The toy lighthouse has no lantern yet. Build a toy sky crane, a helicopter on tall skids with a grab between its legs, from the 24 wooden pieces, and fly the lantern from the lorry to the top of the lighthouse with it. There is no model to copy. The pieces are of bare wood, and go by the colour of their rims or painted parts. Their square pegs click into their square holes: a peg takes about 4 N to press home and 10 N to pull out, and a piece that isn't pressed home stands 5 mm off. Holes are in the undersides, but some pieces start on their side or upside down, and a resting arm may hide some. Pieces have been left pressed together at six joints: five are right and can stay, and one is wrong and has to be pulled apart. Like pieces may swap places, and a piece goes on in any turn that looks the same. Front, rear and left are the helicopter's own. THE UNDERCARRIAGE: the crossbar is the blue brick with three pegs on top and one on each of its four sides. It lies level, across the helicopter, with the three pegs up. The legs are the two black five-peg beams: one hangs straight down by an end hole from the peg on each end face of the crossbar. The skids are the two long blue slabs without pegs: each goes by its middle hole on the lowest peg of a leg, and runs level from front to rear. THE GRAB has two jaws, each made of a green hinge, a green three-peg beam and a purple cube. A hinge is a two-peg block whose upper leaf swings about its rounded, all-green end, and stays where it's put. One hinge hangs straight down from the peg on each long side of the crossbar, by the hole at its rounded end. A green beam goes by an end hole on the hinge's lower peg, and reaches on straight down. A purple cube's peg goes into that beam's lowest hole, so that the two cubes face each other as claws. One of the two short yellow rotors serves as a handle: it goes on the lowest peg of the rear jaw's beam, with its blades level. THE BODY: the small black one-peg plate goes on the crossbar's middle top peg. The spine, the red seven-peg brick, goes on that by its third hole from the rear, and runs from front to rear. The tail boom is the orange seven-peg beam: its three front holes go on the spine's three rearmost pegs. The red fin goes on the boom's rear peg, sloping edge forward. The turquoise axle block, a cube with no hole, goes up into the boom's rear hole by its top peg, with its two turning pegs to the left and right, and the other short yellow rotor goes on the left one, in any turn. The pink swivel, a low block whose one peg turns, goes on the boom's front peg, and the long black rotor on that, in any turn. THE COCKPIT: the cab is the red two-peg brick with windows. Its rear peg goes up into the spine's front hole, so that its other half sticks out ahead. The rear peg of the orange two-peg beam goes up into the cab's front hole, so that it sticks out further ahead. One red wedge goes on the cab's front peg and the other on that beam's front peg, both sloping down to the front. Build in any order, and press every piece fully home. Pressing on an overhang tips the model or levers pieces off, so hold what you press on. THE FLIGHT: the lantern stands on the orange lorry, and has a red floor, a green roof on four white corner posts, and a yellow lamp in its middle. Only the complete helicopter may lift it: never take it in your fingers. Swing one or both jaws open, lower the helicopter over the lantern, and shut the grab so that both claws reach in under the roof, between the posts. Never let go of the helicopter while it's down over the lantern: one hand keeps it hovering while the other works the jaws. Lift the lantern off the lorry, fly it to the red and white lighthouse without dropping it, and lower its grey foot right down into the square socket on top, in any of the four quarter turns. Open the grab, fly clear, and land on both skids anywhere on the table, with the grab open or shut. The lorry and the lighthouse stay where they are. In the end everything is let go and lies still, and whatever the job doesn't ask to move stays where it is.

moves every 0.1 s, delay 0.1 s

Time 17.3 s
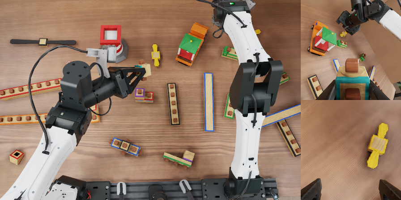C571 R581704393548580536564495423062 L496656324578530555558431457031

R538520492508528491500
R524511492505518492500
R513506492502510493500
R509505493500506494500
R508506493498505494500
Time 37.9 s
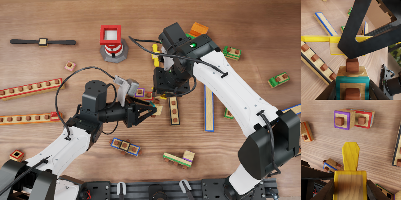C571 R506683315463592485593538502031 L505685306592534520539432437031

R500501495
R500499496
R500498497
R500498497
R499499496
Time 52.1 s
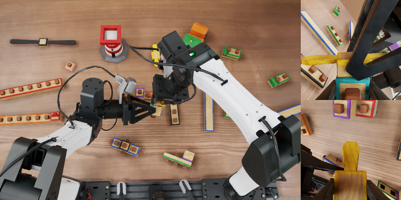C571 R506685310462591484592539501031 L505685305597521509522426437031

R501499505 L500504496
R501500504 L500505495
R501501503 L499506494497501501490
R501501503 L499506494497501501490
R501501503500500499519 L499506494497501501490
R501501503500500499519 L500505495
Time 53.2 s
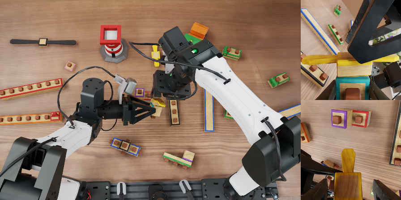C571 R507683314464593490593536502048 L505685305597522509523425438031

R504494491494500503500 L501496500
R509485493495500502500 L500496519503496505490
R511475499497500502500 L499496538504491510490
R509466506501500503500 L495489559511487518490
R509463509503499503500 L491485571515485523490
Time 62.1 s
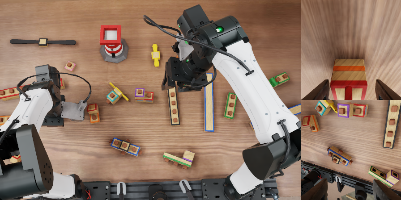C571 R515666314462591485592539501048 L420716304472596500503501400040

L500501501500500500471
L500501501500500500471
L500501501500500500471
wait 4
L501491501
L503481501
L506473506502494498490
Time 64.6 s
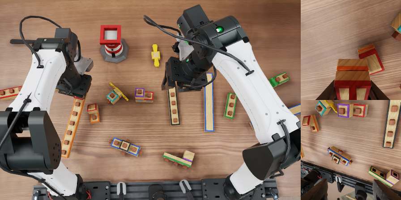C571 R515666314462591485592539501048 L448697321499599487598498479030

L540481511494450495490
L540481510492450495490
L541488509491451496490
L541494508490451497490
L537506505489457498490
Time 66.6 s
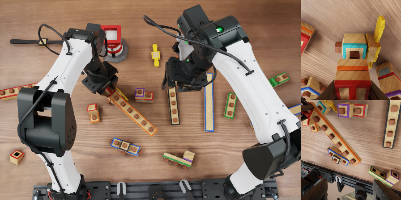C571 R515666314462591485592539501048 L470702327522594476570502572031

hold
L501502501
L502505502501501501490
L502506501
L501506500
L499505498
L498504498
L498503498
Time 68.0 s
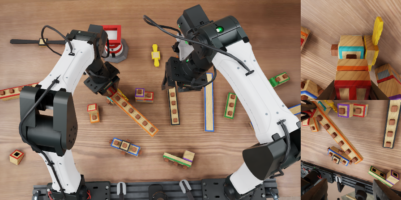C571 R515666314462591485592539501048 L471704327522595476570501571031

hold
hold
hold
hold
hold
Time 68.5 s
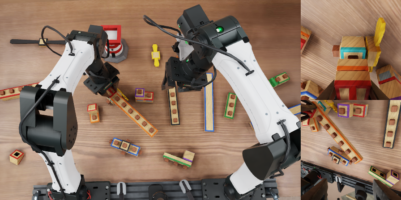C571 R515666314462591485592539501048 L471704327521595476570502571031

hold
L501500501
L502500501
hold
hold
L501502501
L501503501
L501503500
L501502499
L501502499
L501502499
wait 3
L499501499
L497501499499499499490
L497501499
L498501498
L499501498
L499501498
L499501498
L499501498
L499501498
L499501498
L500499499
L500496499500500500490
L500496499
L500496499
L499496499
L499496500
L499496500
L499496500
L499496499
L500496500
L500496500
L500496500
L500496500
L500496500
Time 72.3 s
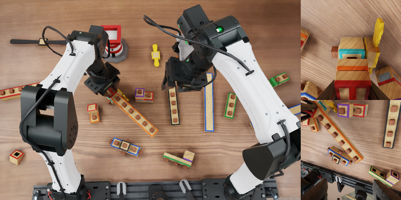C571 R515666314462591485592539501048 L471705327521595476570502571031

L500497501
L500497501
L500497501
L500497501
L500497501
L500497501
L500497501
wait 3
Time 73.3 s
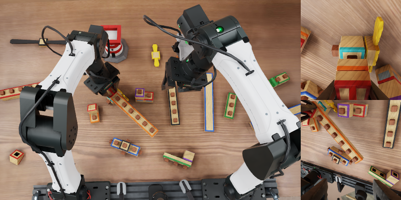C571 R515666314462591485592539501048 L471704327521595477570501571031

hold
L500501500
L500503500
L500504500
L500505499
L500505499
L500504499
L500504500
L500504500
L500504500
L500503500
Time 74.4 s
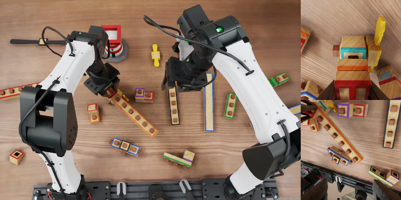C571 R515666314462591485592539501048 L471705327521595477570502571031

L500502500
hold
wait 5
L502501499
L503502499
L503501499
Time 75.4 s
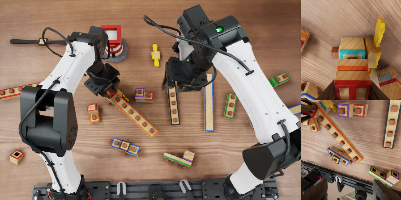C571 R515666314462591485592539501048 L471705327521595477570502571031

L502500499
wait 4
L499508498499501501490
L497516496498501502490
L494522492495502504490
L491527488492502506490
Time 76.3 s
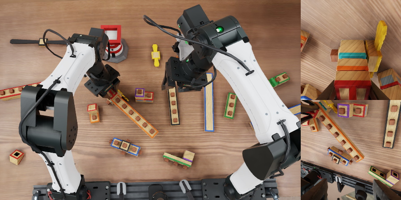C571 R515666314462591485592538501048 L471707327521595477570501571031

L491524488492502506490
L492523489492502506490
L492523489492502506490
L492523489492502506490
L495514493495501503490
L499504498498501501490
L500500499499501500490
L502495501500501499490
L501496502
L501496502
L501496502
L501496502
L501496502
L501496502
L501497504
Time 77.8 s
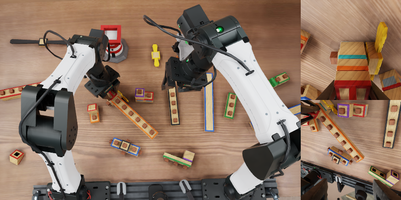C571 R515666314462591485592538501048 L471707326521595476570502571031

L501498504
L501499502
hold
hold
hold
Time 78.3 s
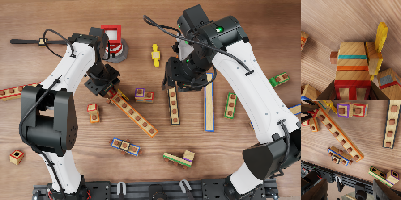C571 R515666314462591485592538501048 L471707327521595478570501571031

L500492500
L500483499
L501480496503499503490
L501479492507499506490
L500488486510498511490
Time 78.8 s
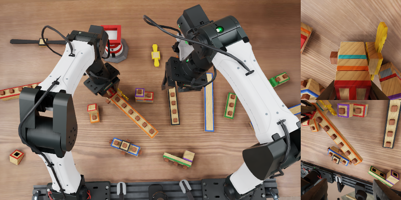C571 R515666314462591485592538501048 L471702326521595477571501570031

L496502479511496514490
L492518482507495513490
L489526485502494511490
L489523492500495508490
L490517494500496506490
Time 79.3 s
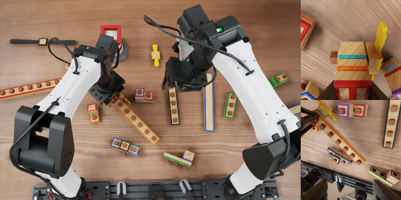C571 R515666314462591485592538501048 L473703321512599489571500570031

L493513496500497504490
L494512495499497504490
L494512495499497503490
L494513495499497503490
L494512494499498503490
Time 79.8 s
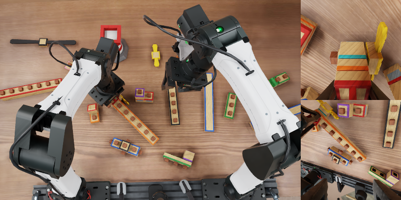C571 R515666314462591485592538501048 L473705321510599490571500571031

L494510494498498503490
L494509494499497503490
L494509495499497503490
L494509495499498503490
L495506496499498503490
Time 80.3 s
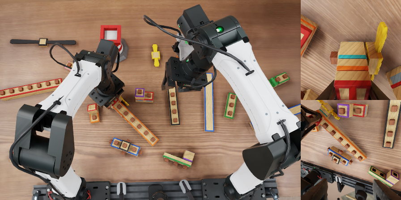C571 R515666314462591485592538501048 L472707321510599490570501571031

L497503498
L498502499
L498502500
L498502499
L498502499
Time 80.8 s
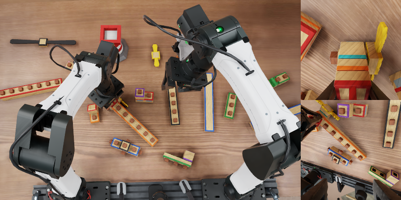C571 R515666314462591485592538501048 L471707320509599489569502572031

L498502499
L498501500
L499501500
L499501500
L499501500
hold
L499501500
L499501500499500501520
L499501500499500501520
L499501500500500501516
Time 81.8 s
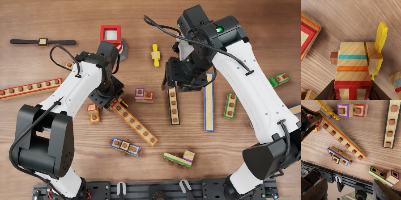C571 R515666314462591485592538501048 L471707320508599490569502572040

hold
L502501499
L502501499
R516499508508501499500 L501490501
R531497516517502498500 L500479502499499497500
R551493520527503495500 L500466505501500497500
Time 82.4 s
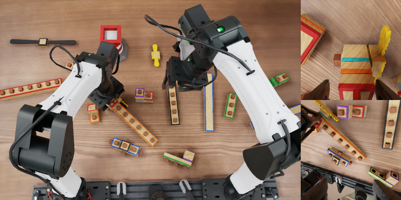C571 R517666316462592488592539500048 L470707319506599488569505572049

R563486519533502492500 L503457512504501496500
R571484515535503487500 L505457511506507496500
R574487512535503482500 L508459508507514496500
R575490506532505478500 L513467503508526496500
R575491502530507476500 L517474501508535497500
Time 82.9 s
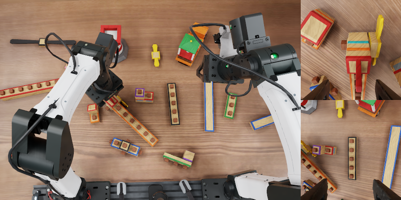C571 R542661325471590533596528506048 L471697319505599486573506568049

R569491497525507476500 L521480497508542497500
R562493492520508477500 L520483496508546498500
R540497493512504483500 L517483495508548498500
R521500495505501489500 L516484494508549499500
R508502499502499494500 L515486493507549499500
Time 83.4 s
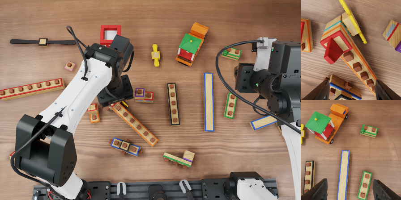C571 R565658325496579561600504500048 L480694315501599489597502524049

R504503500501500496500 L515488491506549500500
R503502499 L514490490505549501500
R503502499 L513491488505550501500
L512491488505550501500
L512492487504549501500
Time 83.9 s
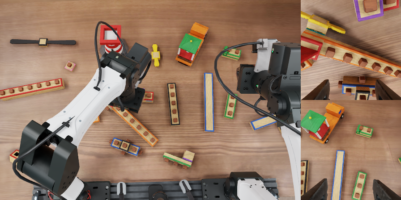C571 R567659325500579561600500500048 L487693309495600494593503465049

L512495488504549501500
L513498489504549501500
L512501489504550501500
L512502489503550501500
L511503488503550502500
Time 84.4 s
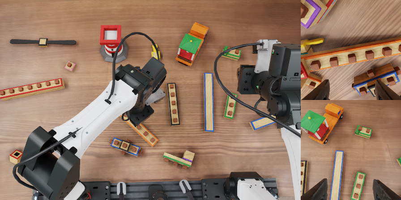C571 R567659325500578562600499500048 L492695301490600500557505418049

L512504488503549502500
L511504487503549502500
L511503487502549502500
L510503487502549503500
L511503487502550503500
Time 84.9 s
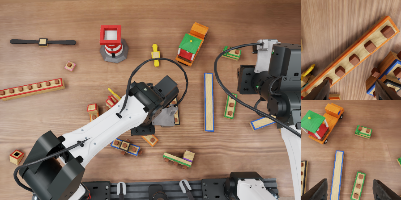C571 R567659325500578562600499500048 L496700294488599507500507400049

L510503486502549503500
L509503487502548503500
L507501488502543503500
L507501490501539503500
L505498495501527502500
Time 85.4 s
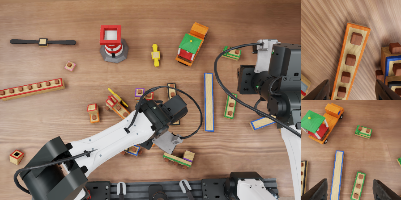C571 R567659325500578562600499500048 L498704288488598513446505416049

L503495499501517500500
L502494501501509499500
L502494500501506498500
L503494500501504497500
L503494500501503497500
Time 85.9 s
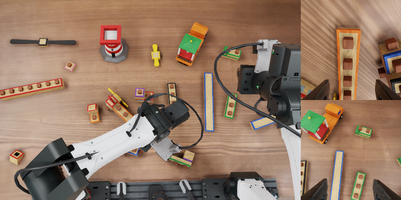C571 R567659325500578562600499500048 L498705287488598515433503426049

L503495500501503498500
L502497500
hold
hold
hold
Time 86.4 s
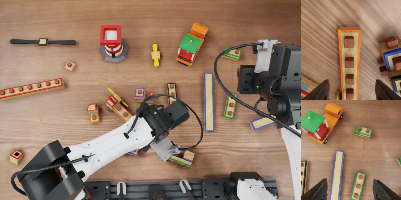C571 R567659325500578562600499500048 L498703288490598516430505428049

L501507504500499500500
L500515507500498501500
L497520506499498502500
L494525502497499504500
L492524501497499505500
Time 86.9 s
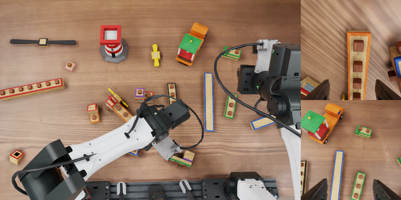C571 R567659325500578562600499500048 L500706289493598519430509429049

L491522502497498504500
L491520502497498504500
L491520502497498504500
L492521502497499504500
L492520502498499504500
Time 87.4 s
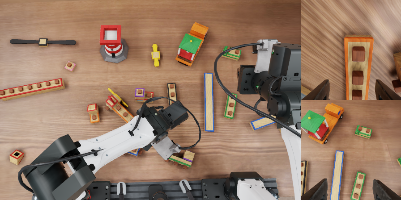C571 R567659325500578562600499500048 L500711290493598518430508429049

L491519501498498504500
L491518501497498504500
L491516501497498504500
L492514501497498503500
L492512500498498503500
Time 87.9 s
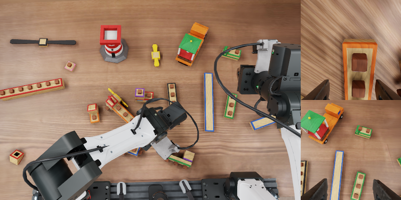C571 R567659325500578562600499500048 L499715290492598518430508429049

L493510500498498503500
L493509500498498504500
L493509500498498503500
L494509500498498503500
L494507500498498503500
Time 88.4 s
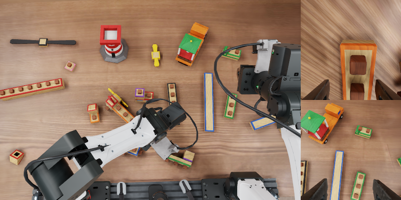C571 R567659325500578562600499500048 L499716290492598517430507429049

L496504500499499502460
L498502500499499501460
L499501500499500500470
L499501500500500500470
L499500500500500500470
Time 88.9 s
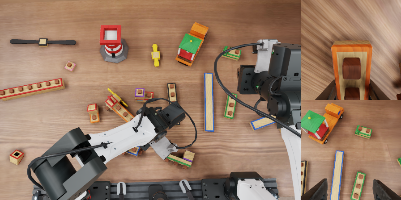C571 R567659325500578562600499500048 L498717290490598516431505428031

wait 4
L500489501
L501478501500498499490
L502461509501491498490
L509445520504485494490
L511430532508473489490
L506424535509464488490
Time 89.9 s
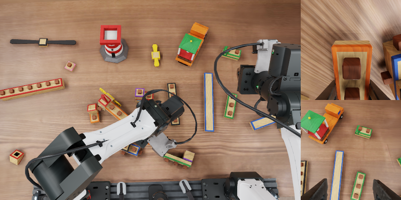C571 R567659325500578562600499500048 L494709291483598511438497422031

L498426535509457489490
L494431533509454489490
L490446531509452489490
L489460530509451490490
L486473528507451491490
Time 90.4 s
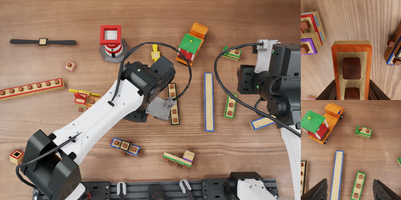C571 R567659325500578562600499500048 L490686304484598509487507401031

L486480528506451492490
L484486528505451493490
L483487528504451494490
L481487527505451494490
L480486527506451494490
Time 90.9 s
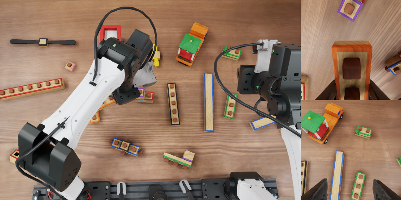C571 R567659325500578562600499500048 L481682315485599504548511413031

L478486525505451495490
L477486525505451495490
L476488524505451495490
L474488522505451495490
L473488521505451496490
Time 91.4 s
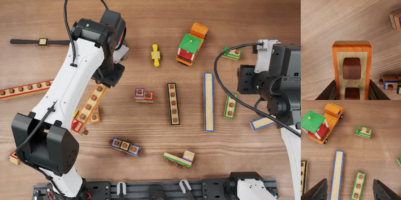C571 R567659325500578562600499500048 L469680326487599499590511459031

L472488521505451496490
L471488519505451496490
L470489518505451496490
L469489516505451497490
L468489515505451497490
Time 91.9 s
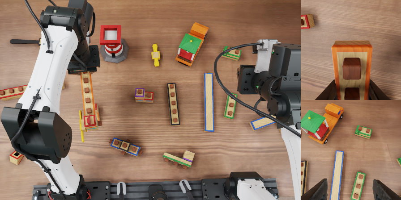C571 R567659325500578562600499500048 L453679334491599495597510520031

L467489513505450497490
L466489512505450497490
L466491511505451497490
L466494510505451497490
L465506509504451497490
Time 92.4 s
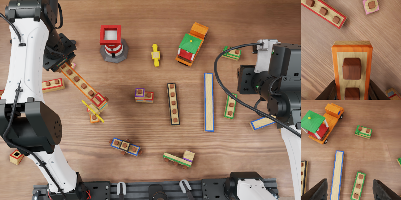C571 R567659325500578562600499500048 L435678339495600494567507574031

L464516509504451497490
L463532507503451497490
L464546501501451497490
L470552496499456496490
L476551493499461496490
